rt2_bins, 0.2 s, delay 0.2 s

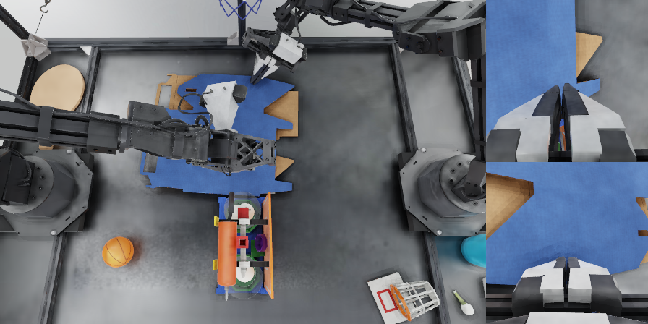R 299 -24 25, -46 48 -75, 20 88 44, 0. L 57 -16 104, 18 -40 -90, -9 -92 39, 0. Camera -127 0 688, 29 1 -96, 0 -100 -1

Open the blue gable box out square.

0 128 128 128 128 128 128 255 128 128 128 128 128 128 255
